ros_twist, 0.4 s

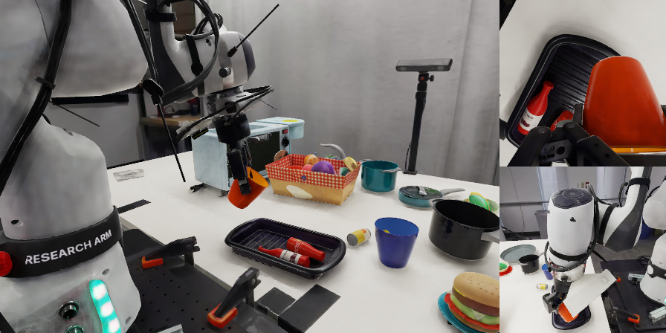R 381 85 130, 13 -15 -98, 76 64 0, 73. Camera -70 -396 360, 66 70 -27, 71 -70 -4

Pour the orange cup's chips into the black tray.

twist: {linear: {x: -0.081, y: 0.062, z: -0.034}, angular: {x: 0.21, y: 0.18, z: 0.01}}
gripper: {position: 0.033}
